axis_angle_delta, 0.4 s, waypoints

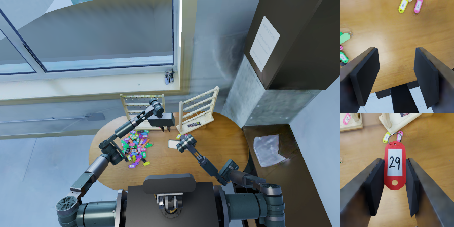R 410 -84 247, 47 -10 -88, -21 -98 0, 20. L 514 14 253, -9 -21 -97, -17 -96 22, 35. Camera -95 -11 1415, 53 -1 -85, -5 -100 -2

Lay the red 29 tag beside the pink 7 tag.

right position: -0.5 0.1 0.6; rotation: -0.01 0.08 -1.00 5.6; gripper: 1.4
left position: 0.1 0.7 0.5; rotation: -0.10 -0.20 -0.98 5.1; gripper: 3.5
